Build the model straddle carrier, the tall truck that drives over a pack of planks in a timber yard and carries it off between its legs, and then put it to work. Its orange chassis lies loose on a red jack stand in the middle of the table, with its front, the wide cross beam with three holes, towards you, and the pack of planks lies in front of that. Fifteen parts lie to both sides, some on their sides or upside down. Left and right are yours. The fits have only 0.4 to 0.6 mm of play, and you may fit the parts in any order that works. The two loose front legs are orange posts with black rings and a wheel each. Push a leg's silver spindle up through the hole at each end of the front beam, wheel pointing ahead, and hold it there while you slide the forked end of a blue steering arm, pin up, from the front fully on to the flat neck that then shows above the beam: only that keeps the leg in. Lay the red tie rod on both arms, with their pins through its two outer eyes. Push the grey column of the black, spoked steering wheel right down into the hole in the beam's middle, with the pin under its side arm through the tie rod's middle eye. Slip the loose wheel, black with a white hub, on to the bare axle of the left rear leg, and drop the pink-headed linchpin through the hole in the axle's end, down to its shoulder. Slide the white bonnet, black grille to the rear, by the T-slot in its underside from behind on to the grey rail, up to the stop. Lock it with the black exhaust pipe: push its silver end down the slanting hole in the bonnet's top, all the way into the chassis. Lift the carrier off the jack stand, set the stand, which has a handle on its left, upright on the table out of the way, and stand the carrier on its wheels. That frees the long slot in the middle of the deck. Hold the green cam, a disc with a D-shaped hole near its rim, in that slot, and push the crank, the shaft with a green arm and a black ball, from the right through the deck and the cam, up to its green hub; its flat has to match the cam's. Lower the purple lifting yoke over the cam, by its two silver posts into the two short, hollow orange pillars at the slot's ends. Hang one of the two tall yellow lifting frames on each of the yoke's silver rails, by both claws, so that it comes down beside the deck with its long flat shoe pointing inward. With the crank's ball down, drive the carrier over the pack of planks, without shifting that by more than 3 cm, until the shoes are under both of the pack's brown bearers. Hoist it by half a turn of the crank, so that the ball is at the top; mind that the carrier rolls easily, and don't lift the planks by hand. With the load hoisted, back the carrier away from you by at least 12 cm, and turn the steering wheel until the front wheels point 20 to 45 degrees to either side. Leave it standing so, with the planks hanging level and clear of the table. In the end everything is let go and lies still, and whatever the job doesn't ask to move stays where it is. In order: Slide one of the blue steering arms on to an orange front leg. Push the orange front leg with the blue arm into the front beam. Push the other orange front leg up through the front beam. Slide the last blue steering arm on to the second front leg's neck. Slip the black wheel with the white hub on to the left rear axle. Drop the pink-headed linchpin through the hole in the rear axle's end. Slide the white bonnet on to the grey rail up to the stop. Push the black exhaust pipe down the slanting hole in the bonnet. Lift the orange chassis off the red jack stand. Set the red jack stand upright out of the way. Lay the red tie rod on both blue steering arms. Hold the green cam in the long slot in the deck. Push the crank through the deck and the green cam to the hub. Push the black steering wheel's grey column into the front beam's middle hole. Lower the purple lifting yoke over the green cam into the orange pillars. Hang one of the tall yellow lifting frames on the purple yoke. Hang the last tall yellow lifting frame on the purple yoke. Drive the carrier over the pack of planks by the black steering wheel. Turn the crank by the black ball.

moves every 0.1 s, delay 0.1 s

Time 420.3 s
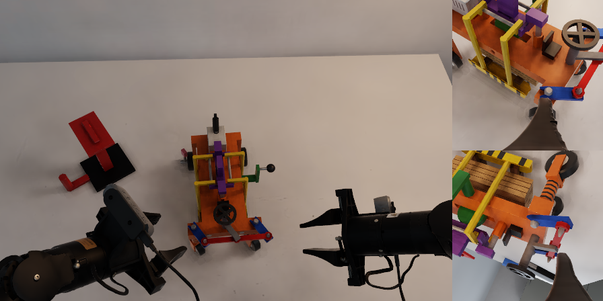C557 R531664311428566521508538408034 L477653310560564548563500422061

hold
hold
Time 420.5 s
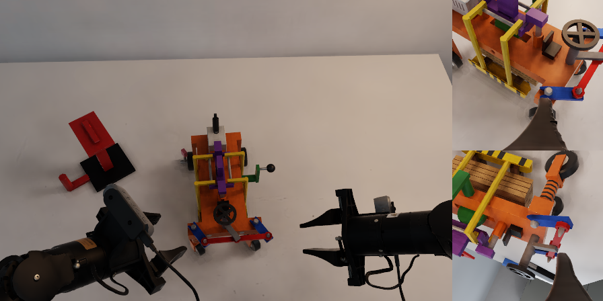C557 R531664311428566521508538408034 L477653310560564548563500422061

done
